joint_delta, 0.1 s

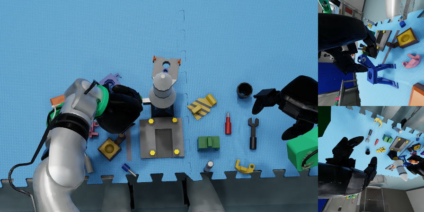R joints -25 -59 5 22 -5 -39 40, 285 -208 190, -15 34 -93, 67 72 16, 62, tips -5 46 136, -8 118 134, -43 38 56. L joints -82 29 -108 58 99 -20 74, 382 104 97, 69 -12 -71, 67 48 57, 39, tips 9 -63 134, 7 -108 136, -37 -38 67. Camera 79 29 1040, 29 -2 -96, -7 -100 0

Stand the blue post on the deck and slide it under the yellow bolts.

R500500500500500500500498t500500500i500500500 L492497492509510497488497t500500500i500500500
